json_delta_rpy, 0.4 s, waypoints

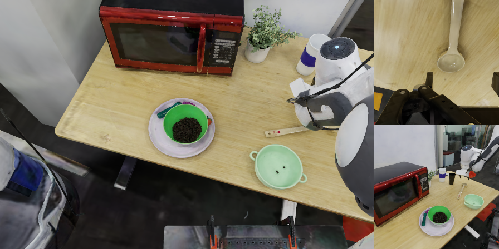R 515 -248 137, 5 -40 -91, 99 13 0, 77. Camera 82 233 889, 46 -1 -89, -1 -100 0

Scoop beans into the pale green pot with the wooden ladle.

{"done": true}
